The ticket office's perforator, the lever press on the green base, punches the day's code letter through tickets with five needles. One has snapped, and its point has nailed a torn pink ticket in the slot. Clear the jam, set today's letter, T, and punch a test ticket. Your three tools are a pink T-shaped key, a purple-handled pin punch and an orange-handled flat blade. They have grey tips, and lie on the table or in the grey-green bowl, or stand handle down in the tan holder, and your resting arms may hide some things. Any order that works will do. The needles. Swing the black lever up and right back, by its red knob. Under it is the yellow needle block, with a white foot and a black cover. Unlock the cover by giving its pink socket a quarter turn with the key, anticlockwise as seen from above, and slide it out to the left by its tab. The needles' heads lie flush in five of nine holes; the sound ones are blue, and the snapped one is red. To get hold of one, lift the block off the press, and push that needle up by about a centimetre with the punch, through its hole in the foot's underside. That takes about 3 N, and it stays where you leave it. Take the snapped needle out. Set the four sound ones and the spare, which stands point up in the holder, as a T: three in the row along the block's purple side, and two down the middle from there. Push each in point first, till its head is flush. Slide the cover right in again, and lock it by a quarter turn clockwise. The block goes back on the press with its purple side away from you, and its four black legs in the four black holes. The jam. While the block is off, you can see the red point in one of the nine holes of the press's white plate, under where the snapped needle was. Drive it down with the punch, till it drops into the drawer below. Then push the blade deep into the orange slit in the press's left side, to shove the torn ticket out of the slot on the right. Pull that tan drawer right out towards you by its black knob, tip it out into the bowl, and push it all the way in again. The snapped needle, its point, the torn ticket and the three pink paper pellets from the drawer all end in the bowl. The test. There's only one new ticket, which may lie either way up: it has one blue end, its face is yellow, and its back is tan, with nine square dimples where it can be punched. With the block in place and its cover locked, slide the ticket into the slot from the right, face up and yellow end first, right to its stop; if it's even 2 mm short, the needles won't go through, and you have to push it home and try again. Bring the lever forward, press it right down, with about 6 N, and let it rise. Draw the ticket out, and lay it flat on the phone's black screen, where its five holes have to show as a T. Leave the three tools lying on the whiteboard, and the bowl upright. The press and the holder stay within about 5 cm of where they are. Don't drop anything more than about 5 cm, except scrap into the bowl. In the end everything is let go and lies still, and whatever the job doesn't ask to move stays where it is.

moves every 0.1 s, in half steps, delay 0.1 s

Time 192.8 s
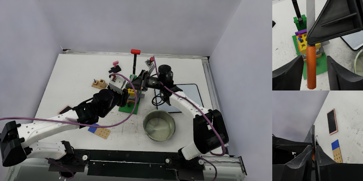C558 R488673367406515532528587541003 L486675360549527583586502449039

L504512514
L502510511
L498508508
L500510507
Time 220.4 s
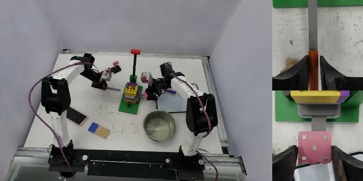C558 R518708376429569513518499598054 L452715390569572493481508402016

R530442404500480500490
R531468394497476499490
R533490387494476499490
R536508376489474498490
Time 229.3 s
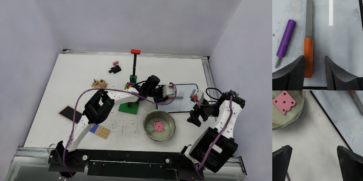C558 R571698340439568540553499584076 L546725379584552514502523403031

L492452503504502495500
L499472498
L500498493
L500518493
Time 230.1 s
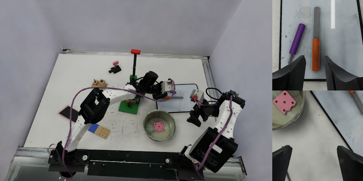C558 R571698340439568540554499584076 L544717380586549514502525403031

L503514498
L503514498
L502512499
L502512499
L475496502496496505500
L453478505491492508500
L417452504485484514500
L389412513483478514500
L411392521492480505500
L404372525493478504500
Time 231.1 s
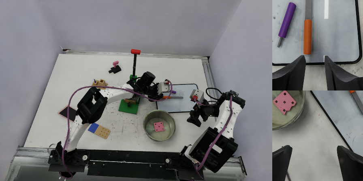C558 R571698340439568540554499584076 L533716379580559513504517402031

L397386518488476508500
L385418506481474515500
L381430509479474516500
L384434509481474515500
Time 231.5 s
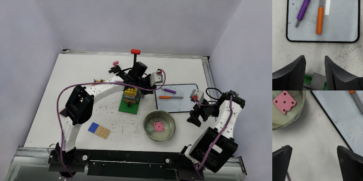C558 R571698340439568540554499584076 L520704382576563517512512402031

L416450503486480512500
L419454501488480510500
L415450501488480510500
L407446504488478510500
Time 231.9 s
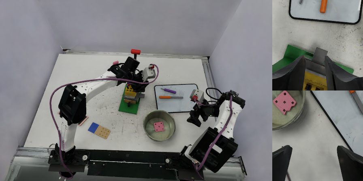C558 R571698340439568540554499584076 L508703382569570516518505402031

L417442509493480507500
L426442508494480506492
L430452506494482506492
L437454506494484506494
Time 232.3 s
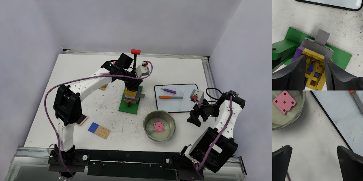C558 R571698340439568540554499584076 L499700382565574517524501403027

L447450506497486502500
L456446505501486502500
L465446509504488499500
L469446511505490497500
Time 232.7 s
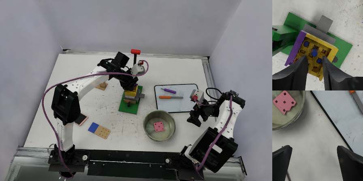C558 R571698340439568540554499584076 L493701382561578516528497404024

L470450513505492497500
L474458515507492496500
L474466512505494497500
L478466510505494497500
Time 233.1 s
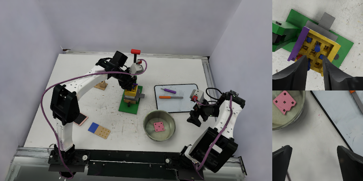C558 R571698340439568540554499584076 L491700383561578517530497405024

L481466508505494497500
L481468508505494497500
L484468505505496497500
L485468503505496497500
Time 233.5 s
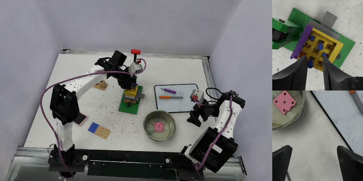C558 R571698340439568540554499584076 L490700384561578517531497405024

L487468502505496497500
L487470502505496497500
L491476501
L496492498
L499506498
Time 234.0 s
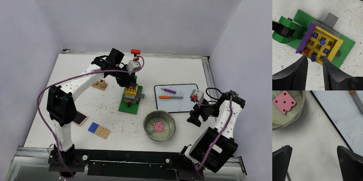C558 R571698340439568540554499584076 L488695385562575521532500405024

L499512498
L499512498
L500512500
L500510500
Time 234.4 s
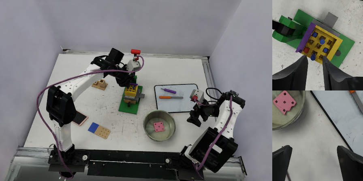C558 R571698340439568540554499584076 L488695385562576521532500405024

L501510502
L501508502
L501508502
L501508502
L498516501499500503500
L497522502498498504500
L494528502
L498528504
L500528507
L504522509
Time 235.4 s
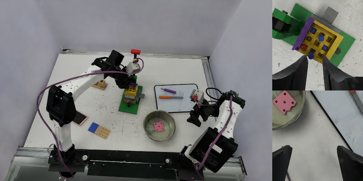C558 R571698340439568540554499584076 L486700383560578519533498406024

L506512513506500498500
L507506514506500498500
L507502514506500498500
L508500512
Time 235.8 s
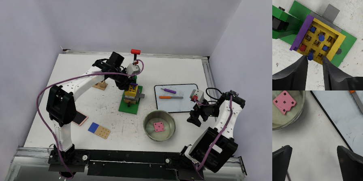C558 R571698340439568540554499584076 L486701383559578519533498406024

L508500512
L507500510
L505500508
L504502507502500499476
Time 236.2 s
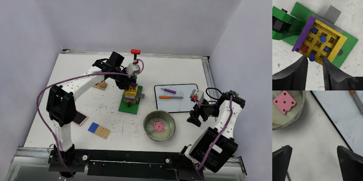C558 R571698340439568540554499584076 L487701384560578520533499406024

L502502503502500499476
L501500502502500499486
L503500501502500499492
L503500501500500500492
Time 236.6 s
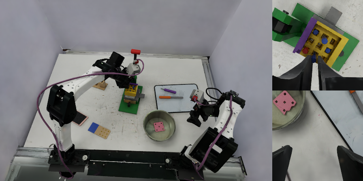C558 R571698340439568540554499584076 L487701385560577521533500406009

L503500501502500499492
L501494502
L501488502
L500484500
L500480500
L501478502
L501480502
L500480500
L501480502
L500480500
L500480500
L501480502
L501480502
L503486501
L502492499
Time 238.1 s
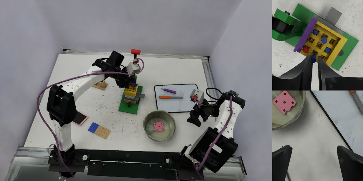C558 R571698340439568540554499584076 L487699385560577521533500406009

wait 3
L502480499
L500460500
L499442498
L498438497
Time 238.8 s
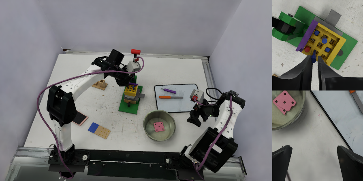C558 R571698340439568540554499584076 L487696385560577522533501406009

L496444493
L492452488493500504492
L491482487490500507492
L491508487488500508492
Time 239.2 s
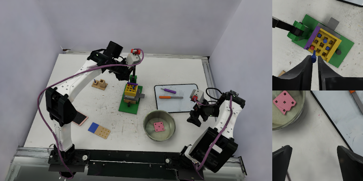C558 R571698340439568540554499584076 L488681387563573526534504406009

L496536486487510509492
L502548489487520509492
L512548492490532507492
L517544493492540503492
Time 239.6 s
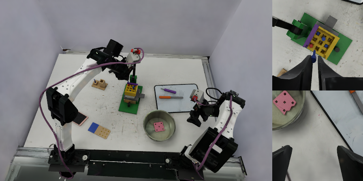C558 R571698340439568540554499584076 L488683386562576522531503405009

L513538491494538502492
L511532488494532502492
L507530486494528502492
L507526486493522500492
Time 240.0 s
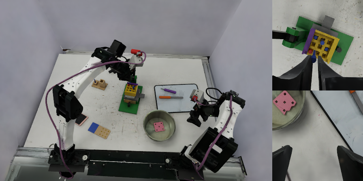C558 R571698340439568540554499584076 L490686386563577513516503401009

L509528485493518500492
L509532485493512500492
L507530486493508500492
L507530486492508498492
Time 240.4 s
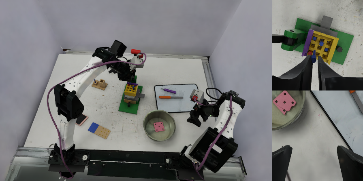C558 R571698340439568540554499584076 L491687386564577510511504401009

L507528486492506498492
L506524487493506500492
L507522486493506500492
L506520487493506500492
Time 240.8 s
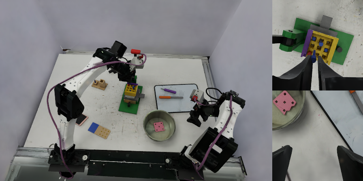C558 R571698340439568540554499584076 L491688385564577509511503401009

L505520489493506500492
L502516492494504499492
L503512493
L501512497
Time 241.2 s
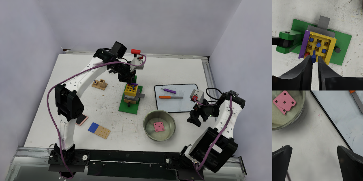C558 R571698340439568540554499584076 L491690384564576506509501400009

L503504501
hold
hold
hold
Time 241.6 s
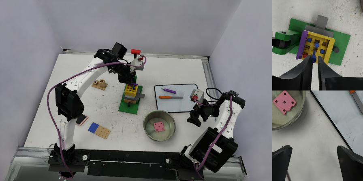C558 R571698340439568540554499584076 L491691384564577505508499400009

L499496503
L499496503
L499496503
L503506501503502501493
L503516501502502503493
L503526501
L499536498
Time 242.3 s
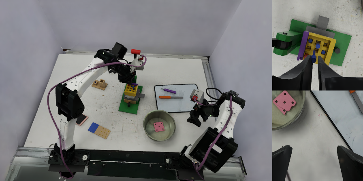C558 R571698340439568540554499584076 L492691384565576505508500400009

L498544497
L499538498
L500522500
L501514502
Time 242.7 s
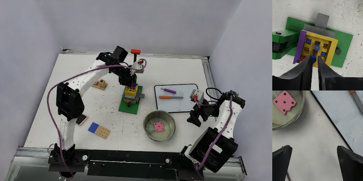C558 R571698340439568540554499584076 L492698384563577504508498400009

L500514500
L500512500
L499512503
L501512504507502500493
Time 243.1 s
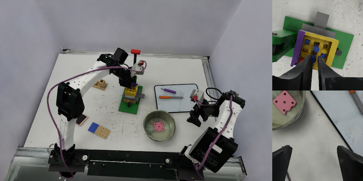C558 R571698340439568540554499584076 L491701384563578503507497400009

L501508504507502500492
L501504504507502500492
L499500503507500500492
L499500503507500500492
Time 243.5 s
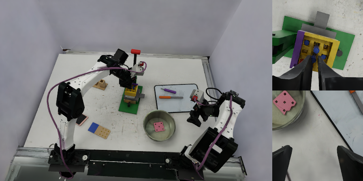C558 R571698340439568540554499584076 L492702384563578502507497400009

L499500503507500500492
L501494504507500500492
L499490503506500501493
L501492504
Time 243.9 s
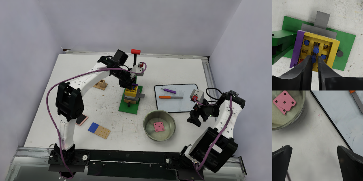C558 R571698340439568540554499584076 L491702383563577503507498400009

L501496504
L501498504
L501496504
L501496504
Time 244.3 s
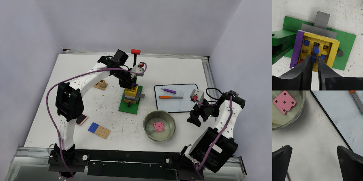C558 R571698340439568540554499584076 L492702383563578504507499400009

L501496504
L501496504
L498506504
L498516504
L498516504
L498516504
L498512504
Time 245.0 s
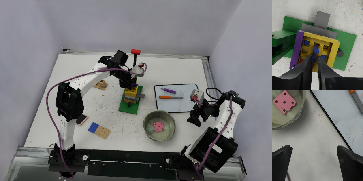C558 R571698340439568540554499584076 L492703383563578504507499400009

L498512504
L498512504502500499514
L498510504502500499507
L499506503502500499506
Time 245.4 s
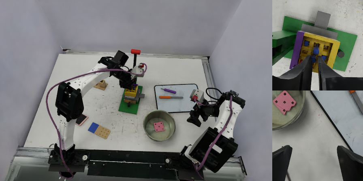C558 R571698340439568540554499584076 L492704384563577505506501400018

L497504495
L496502493
L496502493
L496502493
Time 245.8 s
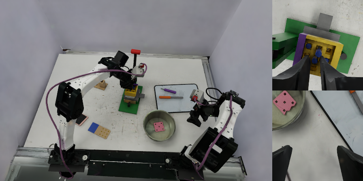C558 R571698340439568540554499584076 L493704384564577505506502400016

L496488493
L496474493
L496460493
L496448493
L496458493
L498470494
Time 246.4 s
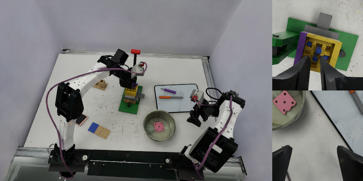C558 R571698340439568540554499584076 L492699385563577507506503400016

L499486491493492500500
L499490491491484501500
L501488494493472500500
L501486497492460498500
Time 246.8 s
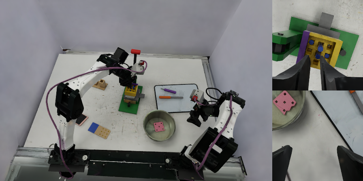C558 R571698340439568540554499584076 L491700386562578509510503401016

L502480499492452496500
L506470501496448493500
L507468503497444492500
L509468506497444492500
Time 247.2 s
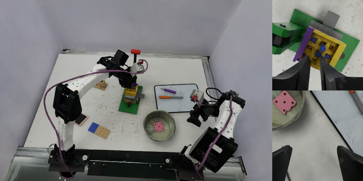C558 R571698340439568540554499584076 L491701385557580519531501405016

L508468509499442491500
L508468509499442491500
L506470506499456491500
L505468504499470491500
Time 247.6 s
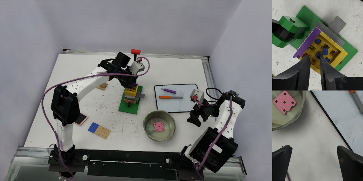C558 R571698340439568540554499584076 L491701386552580531550502413016

L507470503499482491500
L504472499499488491500
L506472498500492493500
L506472498500494493500
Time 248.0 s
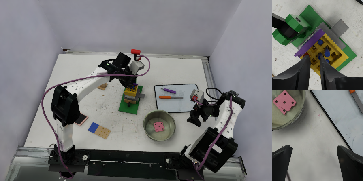C558 R571698340439568540554499584076 L491700387549580535557501417016

L505474497500496493500
L506476498501498494500
L506482498
L506488498
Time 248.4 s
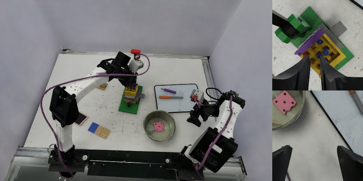C558 R571698340439568540554499584076 L491698387550579536559500419016

L504494499
L503496501
L503498501
hold
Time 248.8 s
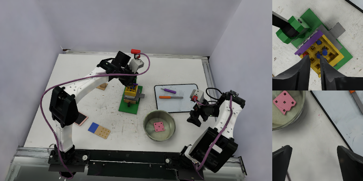C558 R571698340439568540554499584076 L492697387551578537559500419016

hold
L499506498
L499506498
L499506498
L499506498
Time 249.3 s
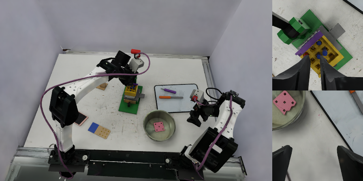C558 R571698340439568540554499584076 L492696387551578537559500419016

L499506498
L500506500
L500506500500500500485
L500504500500500500485
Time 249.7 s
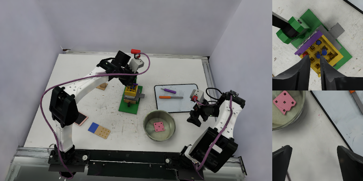C558 R571698340439568540554499584076 L492696387551578537559500419009

L500504500500500500492
L500506500
L500506500
L500504500
L500516500
L498526501
L500536500
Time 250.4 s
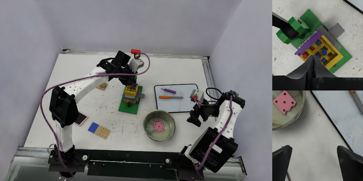C558 R571698340439568540554499584076 L492697387551578537559500419000

L500538500
L502532503
L503530505
L502532503
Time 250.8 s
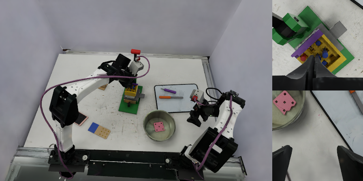C558 R571698340439568540554499584076 L492702387551578536559499419000

L501536502
L500530500
L500520500
L498520497
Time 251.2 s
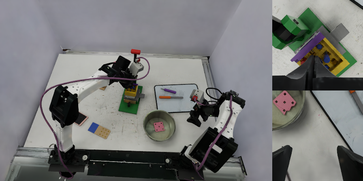C558 R571698340439568540554499584076 L492704387552577538559500419000

L494522494
L493500493496500505500
L493480493496500505500
L492466488496500505515
